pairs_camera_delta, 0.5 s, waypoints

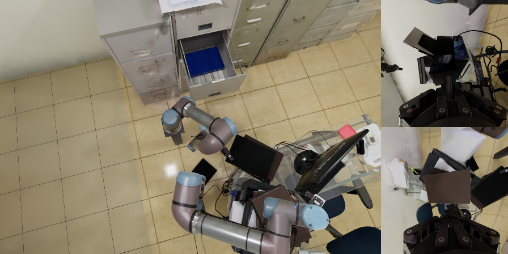R 504 406 901, 33 37 87, -26 -85 46, 1. L 286 225 1388, 62 76 -19, 0 24 97, 22. Camera 2306, 0 -24 -97

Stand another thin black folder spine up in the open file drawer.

R: position x=+0 y=+0 z=+0 grip=-1 | L: position x=+19 y=-65 z=-93 rotation rx=-31.1 ry=-14.6 rz=+3.5 grip=-22
